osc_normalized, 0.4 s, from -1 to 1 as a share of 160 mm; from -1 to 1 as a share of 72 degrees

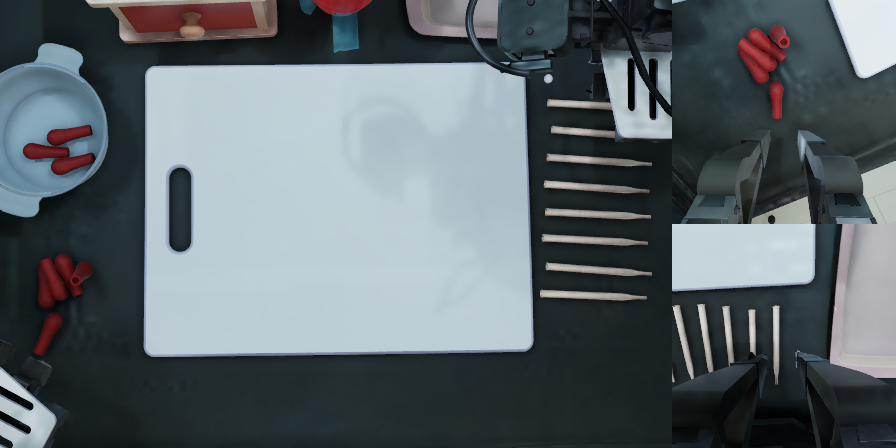R 37 -247 87, 0 0 -100, 100 -6 0, 16. L -198 251 64, 1 1 -100, -48 -88 -1, 23. Camera -129 -5 714, 7 -2 -100, -2 -100 2

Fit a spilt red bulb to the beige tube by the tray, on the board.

[-0.188, -0.059, 0.079, 0.180, -0.016, 0.093, 0.49, 0.108, 0.001, -0.081, -0.052, 0.050, 0.008, 0.28]
